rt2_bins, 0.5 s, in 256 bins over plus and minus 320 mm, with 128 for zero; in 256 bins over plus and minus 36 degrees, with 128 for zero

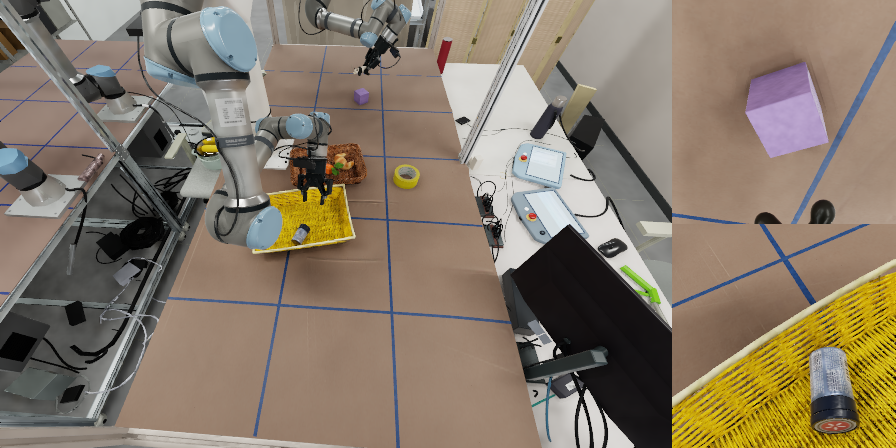R 288 -436 135, -7 -62 -78, -91 35 -20, 74. L 486 477 192, -56 -15 -81, 26 -97 0, 39. Camera 419 -1138 999, -4 57 -82, 100 6 0

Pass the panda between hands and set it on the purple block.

0 119 114 118 128 128 128 41 128 129 110 128 128 128 255
